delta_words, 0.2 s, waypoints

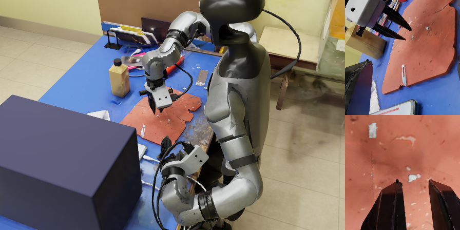R -50 752 833, 4 100 -7, -94 1 -35, 16. L 2 697 629, -1 14 99, 58 81 -11, 56. Camera 783, 0 68 73, 100 0 0

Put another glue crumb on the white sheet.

R right 1 down 11 away 1 cw 1 open 1 L right 1 tipaway 0 close 1
